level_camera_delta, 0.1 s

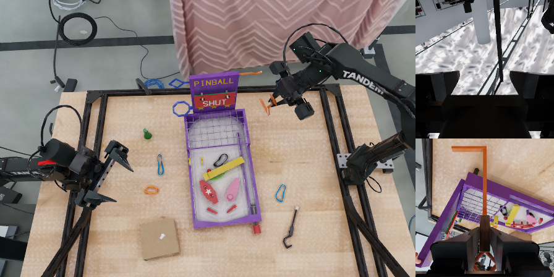R 188 783 496, -61 79 -10, 44 23 -87, 14. L -232 734 222, 83 -29 -47, 45 -15 88, 80. Camera 997, -2 90 43, 100 2 0

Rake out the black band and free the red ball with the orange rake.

R509492553475524521486 L500500500
